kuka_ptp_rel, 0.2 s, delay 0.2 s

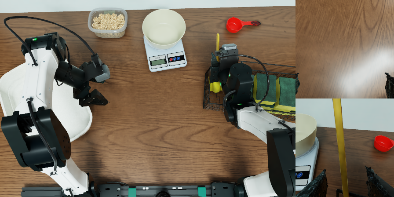R joints 10 94 36 40 3 -3, 444 -190 160, 95 9 -31, 12 -99 7, 40. L joints 9 107 92 -89 37 86, 313 196 186, -10 -62 -78, -93 -21 29, 82. Camera 17 26 915, 34 3 -94, -1 -100 -4

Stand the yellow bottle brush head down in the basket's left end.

R: PTP_REL {A1 0.18, A2 -2.20, A3 -1.47, A4 -0.71, A5 0.18, A6 0.05}
R: GRIP(40.4)
L: GRIP(82.7)
